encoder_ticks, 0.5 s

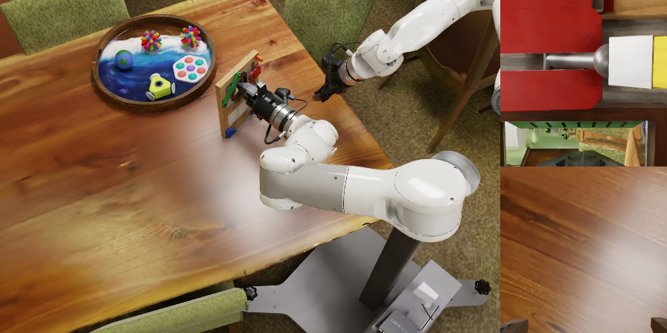R joints 14 -45 -34 -117 139 7 -55, 469 -116 102, 49 4 -87, 10 -99 1, 57. L joints 16 -64 30 -91 -49 52 71, 620 87 170, 100 1 -2, -2 0 -100, 0. Camera -33 693 1204, 36 -36 -86, -71 -70 0
2210,1534,1657,712,3630,2129,1427,57,2233,1319,2394,1018,1491,2645,2858,0

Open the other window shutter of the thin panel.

2210,1534,1657,712,3630,2129,1427,58,2223,1308,2404,1036,1459,2640,2872,0
